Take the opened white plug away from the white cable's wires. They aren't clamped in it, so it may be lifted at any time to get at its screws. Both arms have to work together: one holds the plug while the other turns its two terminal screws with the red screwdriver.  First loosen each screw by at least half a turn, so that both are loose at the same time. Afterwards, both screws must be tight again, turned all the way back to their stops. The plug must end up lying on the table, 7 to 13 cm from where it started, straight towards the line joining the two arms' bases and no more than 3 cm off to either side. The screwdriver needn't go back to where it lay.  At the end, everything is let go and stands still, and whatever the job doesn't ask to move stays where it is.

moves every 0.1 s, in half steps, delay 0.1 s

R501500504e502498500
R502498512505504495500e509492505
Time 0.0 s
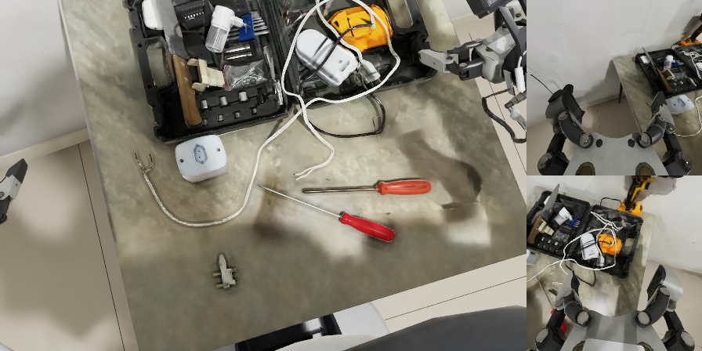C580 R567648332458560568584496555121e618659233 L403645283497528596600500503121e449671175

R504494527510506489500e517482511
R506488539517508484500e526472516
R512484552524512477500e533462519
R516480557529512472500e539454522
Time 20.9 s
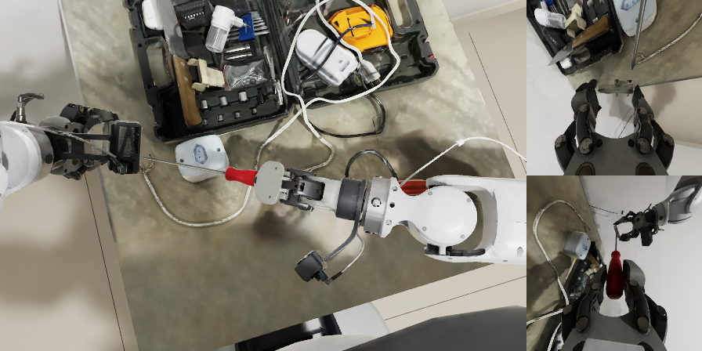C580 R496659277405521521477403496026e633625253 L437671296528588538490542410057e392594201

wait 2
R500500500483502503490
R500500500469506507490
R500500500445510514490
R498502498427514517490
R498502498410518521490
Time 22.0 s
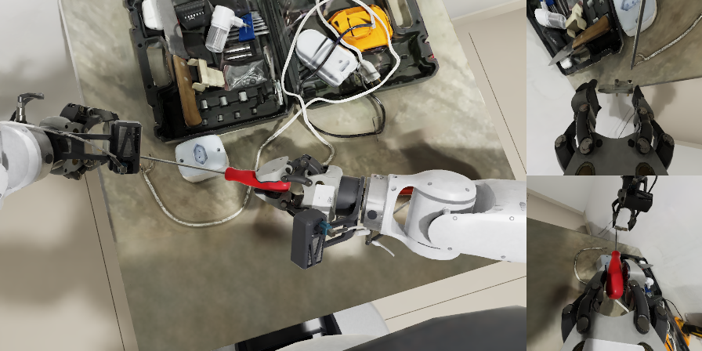C580 R496658277404520520507449586026e633627252 L437671296528588538490542410057e392594201

R498504498395520524490
R496502499397520525490
R498504500397522523490
R498504498395522522490
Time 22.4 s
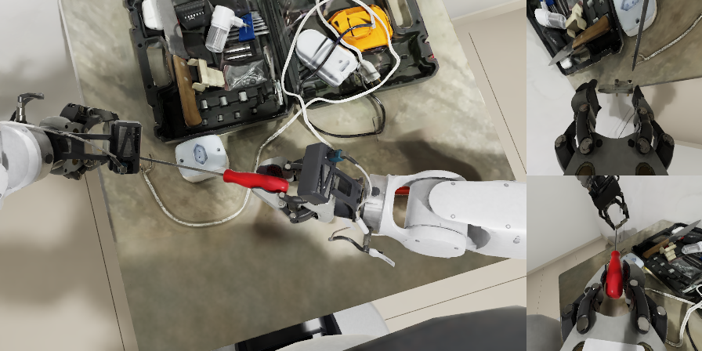C580 R496659277404518520525527593025e632629251 L437671296528588538490542410057e392594201

R496502497395520524490
R497502495408518522490
R498504500418518518490
R498504498439512515490
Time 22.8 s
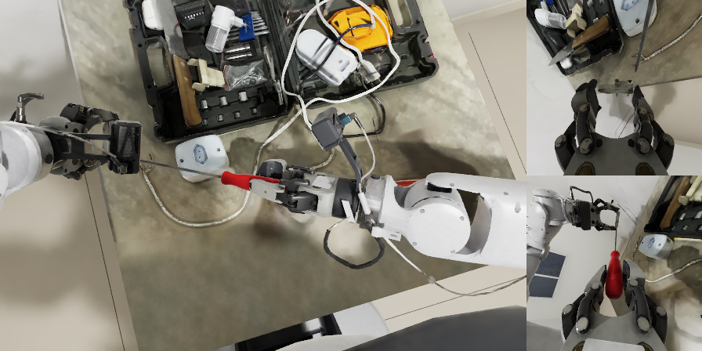C580 R495659277404518521526585546025e632631250 L437671296528588538490542410057e392594201

R498502498458508512490
R500504500479504505490
hold
hold
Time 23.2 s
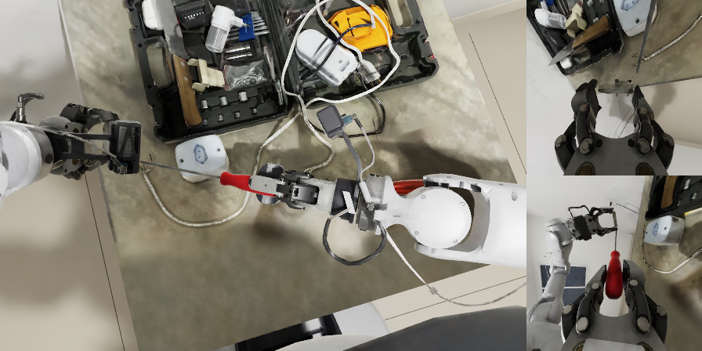C580 R495659277404518522522595522025e632632249 L437671296528588538490542410057e392594201

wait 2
L503504492
L506508487
L506506489
L503504494
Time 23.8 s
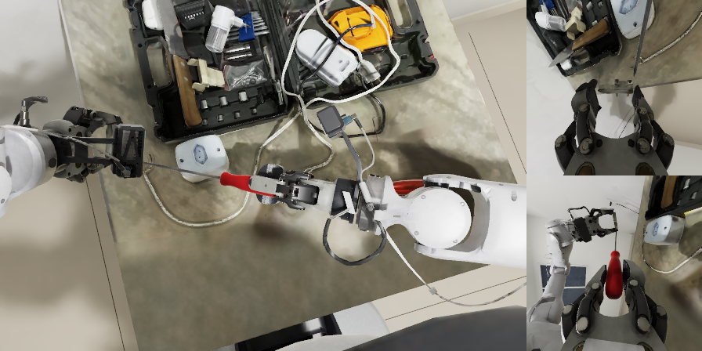C580 R495660277404518522522595522025e632632249 L439671295528588538489542410057e392594201

Le501486504
Le501486504
hold
hold
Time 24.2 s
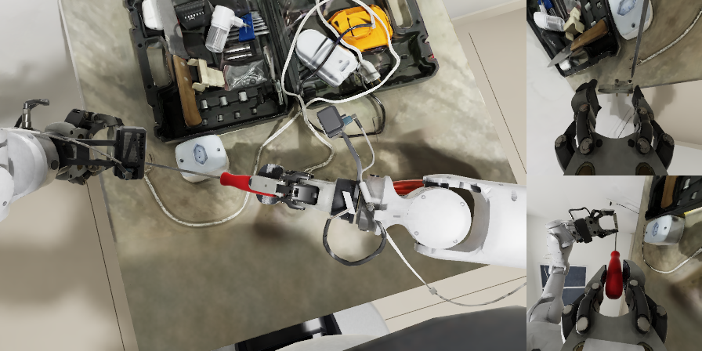C580 R495660277404518522522595522025e632632249 L439672294528588538490542410057e392593201

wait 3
L502500498
L507500497
L507498497
L506498499
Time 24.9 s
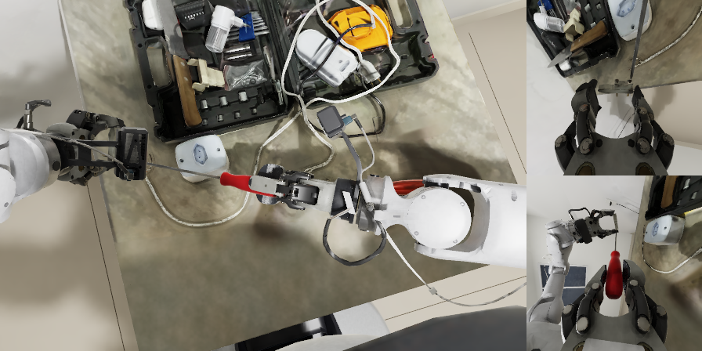C580 R495660277404517522522595522025e632632249 L440672294528588538490542410057e392593201

L506498499e503482507
L506498499e505480507
L507498497
L506498499
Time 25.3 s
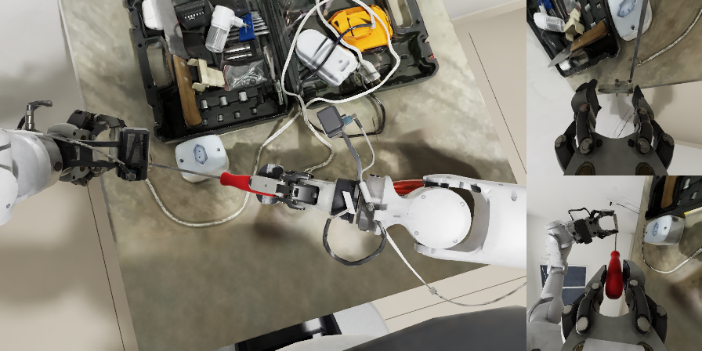C580 R495660277404517522522595522025e632632249 L440672294527588538490542410057e393590201

L506498499
L506498499
L506498499
L506498499
hold
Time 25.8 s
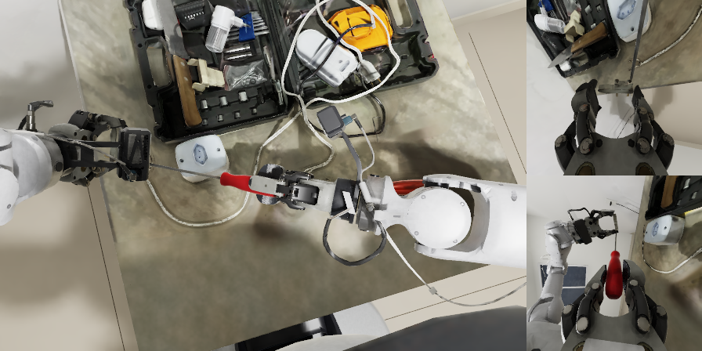C580 R495660277404518522522595522025e632632249 L440672294527588538490542410057e393590201

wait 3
R500500500510498498490
R500500500523496495490 L502500500
R500500500540492492490 Le505484507
R500500500552490488490 Le505482507
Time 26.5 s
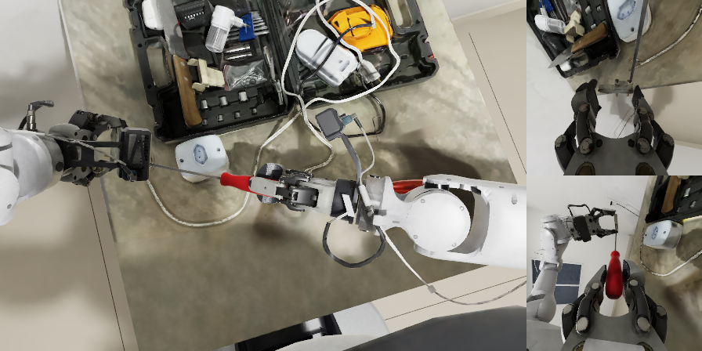C580 R495660277404517522524591534025e632632249 L440671294527588538490542410057e393590201

R500500500563486485490
R502500500571484485490
R502500500573484483490
R502500500573484483490
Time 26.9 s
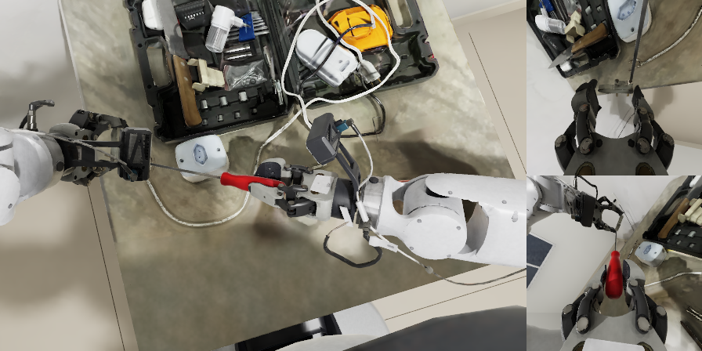C580 R495659277404517520526561575025e632631250 L441671294527588538490542410057e393588202

R500500500573484485490
R502500500573484485490 Le505482507
R502500500573484483490 Le505482507
R500500502575484483490
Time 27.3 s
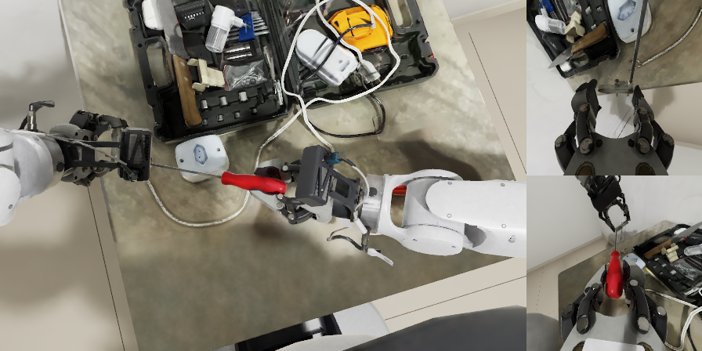C580 R495659277403518518520508598025e632629251 L441672294528588538490542410057e393587202

R500500502575484483490
R500500502573484485490
R502500500573484485490
R502500500575484483490
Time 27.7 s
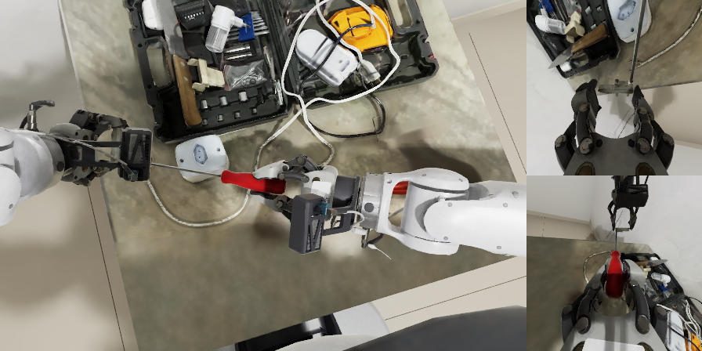C580 R495659277403519517506453588025e632628252 L441671294527588538489542410057e394586203

R502500502573486483490
R502500502573486485490 Le505482505
R502502502575484485490 Le507482507
R502500502575484483490
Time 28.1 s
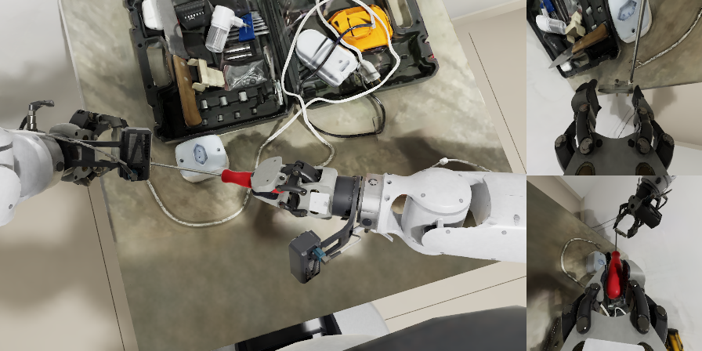C580 R495660276404521517490413549025e632627253 L441671294528588538490542410057e394585203

R501500504573486483490
R501500504573486485490
R501500504575484485490
R501498504575484483490
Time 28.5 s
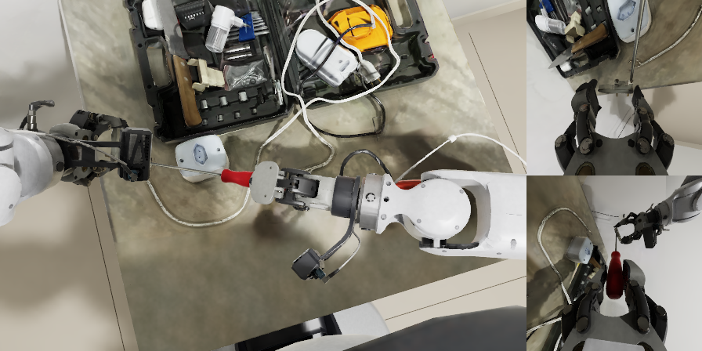C580 R495660276404523518476403494025e631626254 L441671294528588538490542410057e394584203

R499498504567488486490
R500498502558490489490
R500498502542492490490 Le505486505
R500498502529494492490 Le505486505
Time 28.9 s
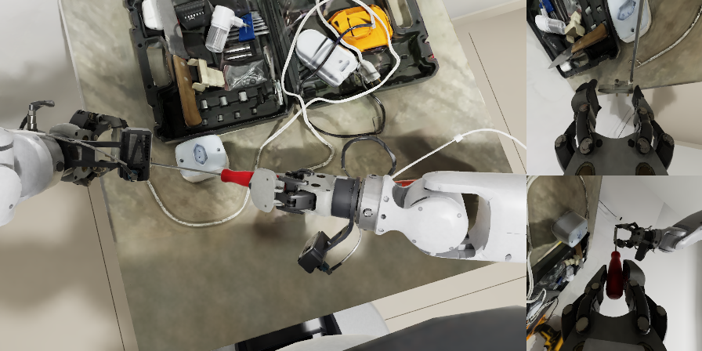C580 R495660277405524520470420449025e631625255 L441671294528588538490542410057e395584203

R500498502515496496490
hold
hold
hold
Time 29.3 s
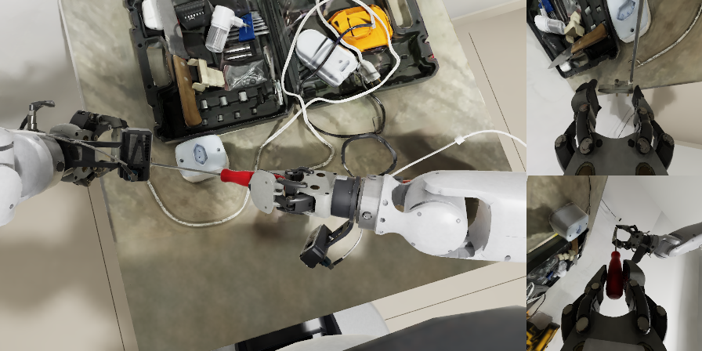C580 R495660277405524520469426441025e631624255 L441671294528588538490542410057e395582204

hold
hold
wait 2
R500500500504500501490 L494502501
L486502502
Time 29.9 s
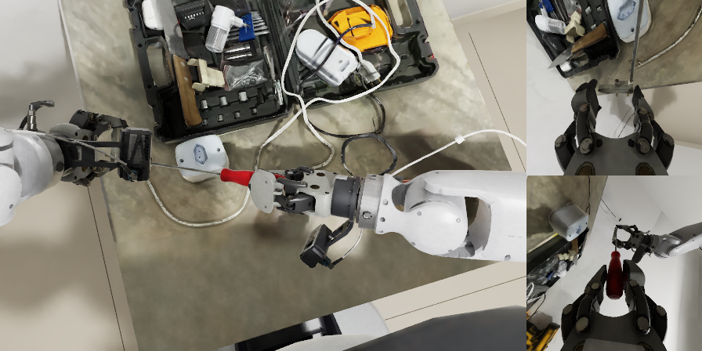C580 R495660277405524520469426441025e631624255 L441671294528588538490542410057e395582204

R500500500506500499490 L479504505
R500500500508498499490 L473506504
R500500498508498499490 L475508504
R502502500507498497490 L479506503
